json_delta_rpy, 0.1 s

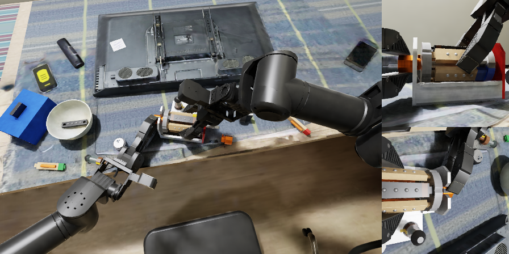R 464 3 54, 17 51 -84, 95 -31 0, 70. L 488 102 59, 81 -58 -1, 0 1 -100, 29. Camera 184 30 691, 38 -7 -92, -17 -98 0

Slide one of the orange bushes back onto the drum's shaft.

{"right": {"position": {"x": 0.6, "y": 0.9, "z": 1.3}, "rotation": {"roll": 0.0, "pitch": -0.1, "yaw": 0.0}, "grip": 0.79}, "left": {"position": {"x": 0.1, "y": 0.7, "z": 0.7}, "rotation": {"roll": 1.2, "pitch": 3.3, "yaw": 0.1}, "grip": 0.00}}
